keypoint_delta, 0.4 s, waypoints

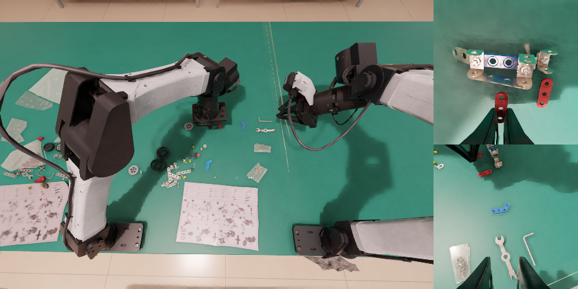R 188 431 286, -66 72 23, 35 2 94, 22. L -28 529 297, -1 100 1, 100 1 8, 9. Camera 556, -1 92 39, 100 1 0

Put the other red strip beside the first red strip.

R500500500498500496501500504 L504490499501500504510501505
